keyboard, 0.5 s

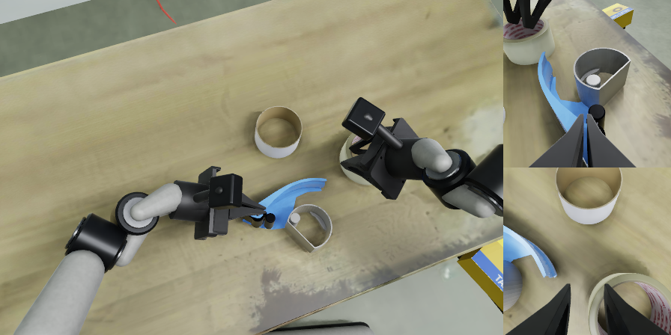R 182 640 234, -50 81 30, 52 0 86, 27. L 33 662 154, 92 40 -1, -3 4 -100, 3. Camera 726, 3 95 32, 100 -4 0

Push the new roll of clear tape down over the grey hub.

R> d13 f1 s5 q1 L> x1
